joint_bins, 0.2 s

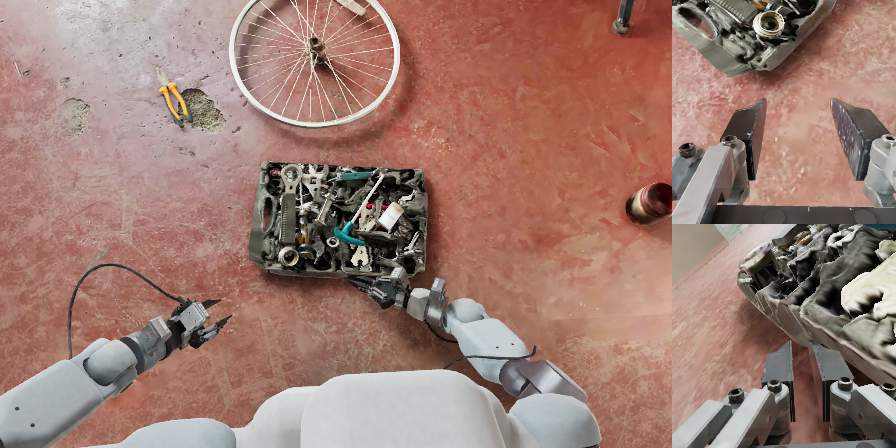R joints -57 71 -16 39 45 24 -51, 326 -5 24, 39 88 -27, 72 -48 -50, 13. L joints 2 3 94 -110 -42 -12 10, 246 290 213, 39 -54 -74, -81 -58 -1, 42. Camera 120 47 1452, 24 -1 -97, -5 -100 0

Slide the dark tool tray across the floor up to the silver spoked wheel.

131 128 129 128 130 128 131 38 128 128 128 128 128 128 128 105
